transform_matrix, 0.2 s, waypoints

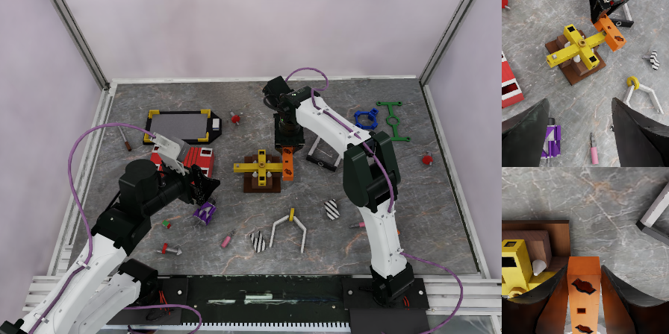R 400 -72 81, 29 0 -96, -1 -100 0, 29. L 234 140 212, 72 -62 -32, -55 -79 28, 59. Camera -172 6 956, 50 3 -86, 1 -100 -3
right matrix: 0.957 -0.011 0.289 0.400 -0.011 -1.000 -0.002 -0.072 0.289 -0.002 -0.957 0.081; gripper: 0.029
left matrix: 0.421 -0.553 0.719 0.234 0.025 -0.785 -0.619 0.140 0.907 0.278 -0.317 0.212; gripper: 0.059

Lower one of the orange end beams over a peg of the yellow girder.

right matrix: 0.952 -0.011 0.307 0.400 -0.015 -1.000 0.010 -0.073 0.307 -0.014 -0.952 0.093; gripper: 0.015
left matrix: 0.421 -0.557 0.716 0.234 0.024 -0.782 -0.622 0.140 0.907 0.279 -0.315 0.212; gripper: 0.060
